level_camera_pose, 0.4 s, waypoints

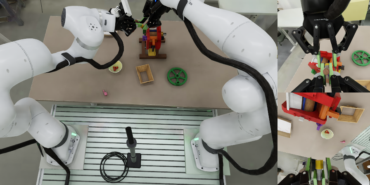R 34 775 672, -50 87 -7, 31 11 -95, 33. L 6 758 661, 80 49 34, 33 12 -94, 12. Camera 1076, 1 92 38, 100 -1 0
R508694418450587493531511405033 L502689415580549534533512406012

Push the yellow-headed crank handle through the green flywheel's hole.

R516683415451587493531510405033 L502689415580549534533512406000
